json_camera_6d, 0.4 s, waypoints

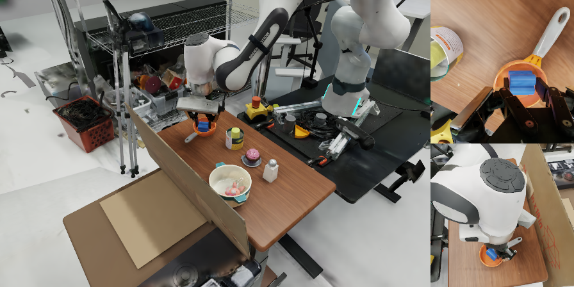R -45 -73 1023, 2 66 75, -98 -12 13, 47. Camera 655, 0 -75 -66
{"arm": {"position": [-0.045, -0.073, 1.023], "rotation": [-0.177, 0.740, -0.649, -0.984, -0.119, 0.132], "gripper": 0.047}}

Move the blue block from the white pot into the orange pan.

{"arm": {"position": [-0.043, -0.127, 0.970], "rotation": [-0.175, 0.709, -0.683, -0.984, -0.116, 0.132], "gripper": 0.047}}
